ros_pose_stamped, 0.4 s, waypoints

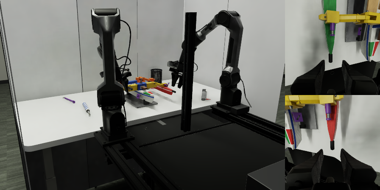R 240 -172 105, -1 34 -94, 0 -94 -34, 35. L 246 148 109, 3 -35 -94, 0 -94 35, 35. Camera -816 626 453, 84 -46 -29, -49 -87 -1
right_pose: {position: {x: 0.2400, y: -0.1720, z: 0.1053}, orientation: {x: -0.985, y: 0.001, z: 0.003, w: 0.175}}
right_gripper: {position: 0.0351}
left_pose: {position: {x: 0.2457, y: 0.1481, z: 0.1094}, orientation: {x: 0.984, y: 0.003, z: 0.016, w: 0.176}}
left_gripper: {position: 0.0345}

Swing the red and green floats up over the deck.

right_pose: {position: {x: 0.2394, y: -0.1730, z: 0.1045}, orientation: {x: -0.985, y: 0.005, z: 0.001, w: 0.170}}
right_gripper: {position: 0.0345}
left_pose: {position: {x: 0.2438, y: 0.1506, z: 0.1074}, orientation: {x: 0.985, y: 0.005, z: -0.002, w: 0.174}}
left_gripper: {position: 0.0337}
